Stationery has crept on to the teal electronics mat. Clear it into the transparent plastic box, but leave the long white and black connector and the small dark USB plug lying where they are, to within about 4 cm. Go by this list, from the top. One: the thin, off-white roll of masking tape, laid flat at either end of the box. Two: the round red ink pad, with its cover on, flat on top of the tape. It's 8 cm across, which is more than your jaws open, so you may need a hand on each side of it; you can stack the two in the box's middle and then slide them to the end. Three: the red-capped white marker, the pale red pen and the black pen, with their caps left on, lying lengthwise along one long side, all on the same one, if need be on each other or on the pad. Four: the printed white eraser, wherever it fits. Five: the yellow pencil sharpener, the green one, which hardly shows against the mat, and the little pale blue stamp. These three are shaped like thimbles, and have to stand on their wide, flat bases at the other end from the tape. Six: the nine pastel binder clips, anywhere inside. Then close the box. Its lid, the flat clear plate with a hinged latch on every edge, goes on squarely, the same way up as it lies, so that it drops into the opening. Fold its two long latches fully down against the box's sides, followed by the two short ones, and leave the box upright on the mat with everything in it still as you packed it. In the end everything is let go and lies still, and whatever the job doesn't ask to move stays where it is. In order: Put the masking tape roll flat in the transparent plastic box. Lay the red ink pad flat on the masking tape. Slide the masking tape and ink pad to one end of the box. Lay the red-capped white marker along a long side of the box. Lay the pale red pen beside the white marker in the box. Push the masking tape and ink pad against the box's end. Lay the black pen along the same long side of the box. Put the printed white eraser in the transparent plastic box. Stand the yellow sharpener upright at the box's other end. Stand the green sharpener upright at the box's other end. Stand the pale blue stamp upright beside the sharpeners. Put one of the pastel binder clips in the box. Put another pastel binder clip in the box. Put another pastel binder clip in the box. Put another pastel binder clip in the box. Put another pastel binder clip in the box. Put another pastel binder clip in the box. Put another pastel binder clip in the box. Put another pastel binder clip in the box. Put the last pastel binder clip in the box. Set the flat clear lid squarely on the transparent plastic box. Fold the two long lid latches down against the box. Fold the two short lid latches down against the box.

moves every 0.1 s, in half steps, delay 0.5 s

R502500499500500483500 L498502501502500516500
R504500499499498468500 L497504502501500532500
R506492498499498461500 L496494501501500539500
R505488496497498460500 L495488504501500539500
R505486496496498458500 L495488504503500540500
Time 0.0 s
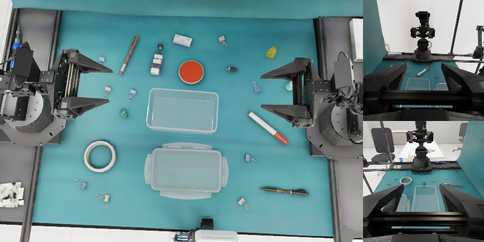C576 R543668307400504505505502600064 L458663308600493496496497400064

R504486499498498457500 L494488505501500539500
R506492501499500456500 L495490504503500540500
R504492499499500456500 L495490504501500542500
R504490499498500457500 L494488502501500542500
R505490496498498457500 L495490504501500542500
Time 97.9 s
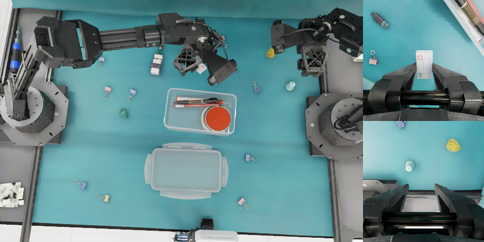C576 R584713345500600500502500600046 L511725346504600505419506442026

L539452426502534486490
L535454436502528489490
L535458426502530489490
L535462424500534490490
L531470434500528490490
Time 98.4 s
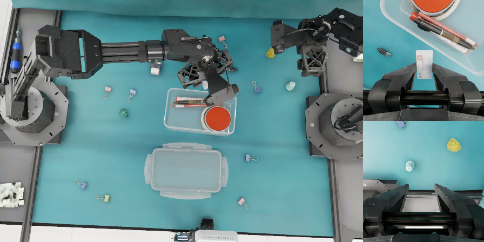C576 R584713345500600500502500600046 L516723334507600506409509460026

L529478438500526493490
L527482445500524493490
L525480449500522493490
L521482454499518496490
L519484461499516496490
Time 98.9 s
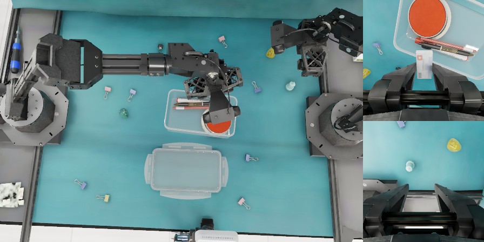C576 R584713345500600499502501600046 L523717321514599504403514482026

L513494470499514496490
L509502476499514496490
L509504478498514494490
L508510481499512496490
L506512481498512497490
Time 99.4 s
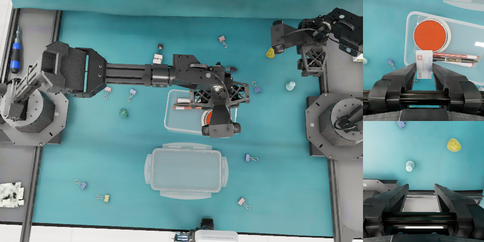C576 R584713345500600499502501600046 L527715313516599502401516497026

L504512479499512498490
L503508480499508498490
L501504484
L500500487
L500498487
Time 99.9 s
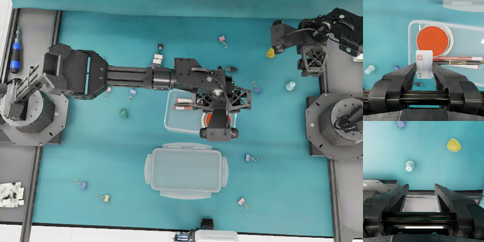C576 R584713345500600499502501600046 L528717311519598500402519506026

L500498487
L500498487
L500496490
L500496493
L500496497
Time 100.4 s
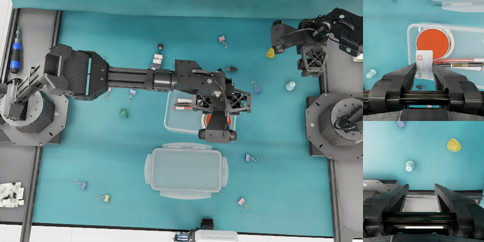C576 R584713345500600499502501600046 L529718310519598499402519508026

L500496500
L501494502
L501494502
L500494500
hold
L501494502
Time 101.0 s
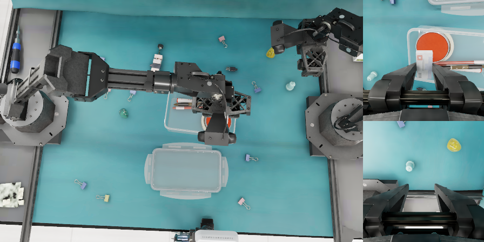C576 R584713345500600499502501600046 L528718308519598499402519509026

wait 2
L502494499
L501496502
L501494502
L501496502
L501496502
L501496502
L501496502
L501496502
L502510496500504500490
L502522493500506500490
L502548493
L498574494
L495582494
L491584494499502506490
L491564494500502507490
L491548494500502507490
L491540494500500507490
L492538496500500507490
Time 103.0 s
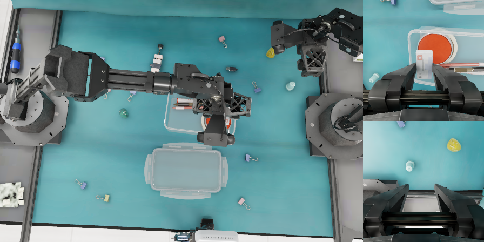C576 R584713345500600499502501600046 L530724308522597499403522511026

L491536494500500507514
L491536494500500507511
L494526495499500506509
L496516498
L497510500
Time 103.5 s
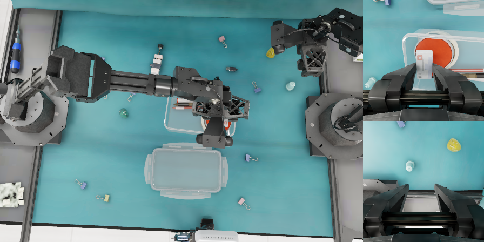C576 R584713345500600499502501600046 L530727308522598499403522512026

L498504501
hold
hold
L500470503
L497440500
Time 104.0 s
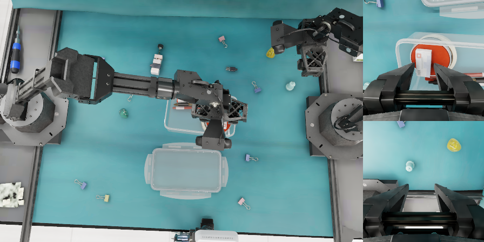C576 R584713345500600499502501600046 L529731307520598499403520512036

L473432510500502500500
L453430517500504497500
L438436524500504497500
L432450529502504499500
L426462535
L422470536500502500500
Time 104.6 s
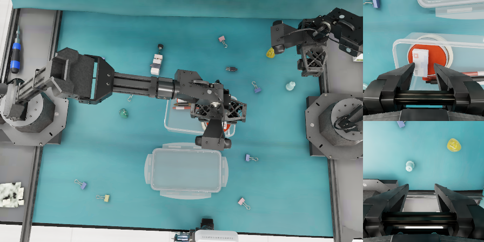C576 R584713345500600499502501600046 L526728307516599498402516512036

L448474527
L446478528500502500500
L438480527501504502500
L426478531
L445482526
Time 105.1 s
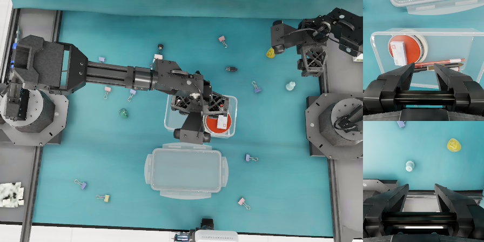C576 R584713345500600499502501600046 L510722311514599498402514516036

L445484526500502500505
L436486528501504502505
L423486530502504503500
L446486525
L444488525501502502500
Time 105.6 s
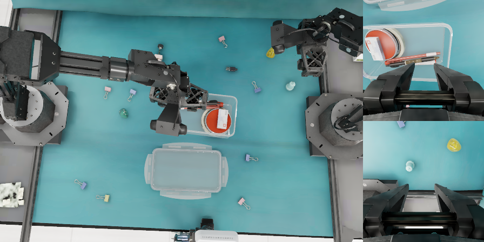C576 R584713345500600499502501600046 L497719315511599498402512518036

L433490527502504503500
L421490531501504504500
L444494525
R493504510499500498500 L442494523500502503500
R488504524501500494500 L431496524501504504500
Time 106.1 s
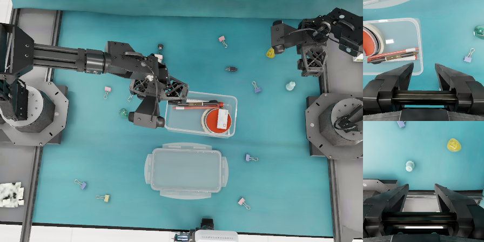C576 R584713345500600499502501600046 L482718319508600498403509521040

R482502533501500492500 L419496528502504506500
R485500526 L442496523
R476500535501498492500 L440498523
R469502548500498487500 L428500524502504506500
R463504558499498486500 L417498529502504506500
